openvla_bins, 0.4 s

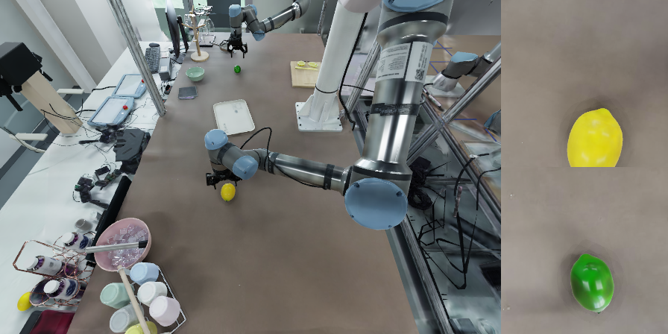R -96 -825 1604, 1 57 82, -99 -10 8, 88. L -111 85 950, 1 58 82, 98 -15 10, 88. Camera 922, -1 -58 -81

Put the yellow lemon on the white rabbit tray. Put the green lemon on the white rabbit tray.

128 127 129 127 129 129 255 128 128 128 128 128 128 255
